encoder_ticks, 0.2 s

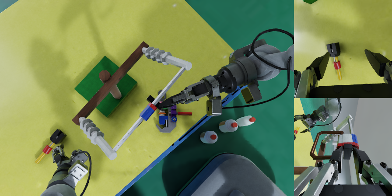R joints -115 -50 49 106 -4 18 56, 503 4 417, 35 93 8, -7 -6 100, 25. L joints 20 -43 8 -80 27 16 66, 631 338 99, 46 -7 -89, -89 -5 -45, 71. Camera 463 91 957, 14 -13 -98, -67 -74 0
737,1475,2607,3255,2006,2255,2686,25,2276,1554,2137,1137,2361,2233,2804,71

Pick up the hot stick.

737,1475,2607,3255,2006,2255,2686,25,2231,1517,2161,1222,2381,2226,2822,71
